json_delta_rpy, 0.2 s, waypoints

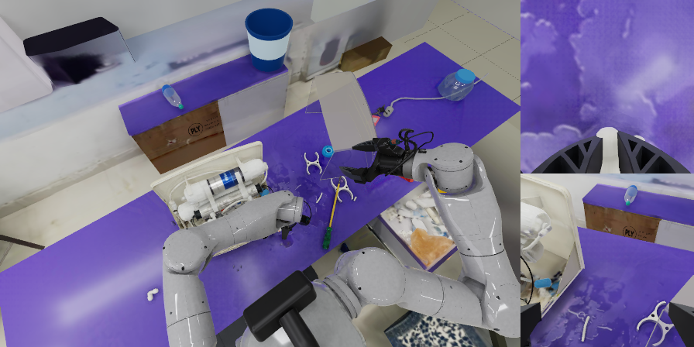R 257 -421 354, 76 30 -58, 35 -94 -3, 89. L 260 -219 38, 1 -16 -99, -71 70 -11, 16. Camera 82 29 1018, 39 -25 -89, -55 -84 0

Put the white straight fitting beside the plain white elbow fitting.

{"left": {"position": {"x": -6.4, "y": 34.8, "z": 33.6}, "rotation": {"roll": -0.3, "pitch": -0.3, "yaw": 0.2}, "grip": 0.00}}
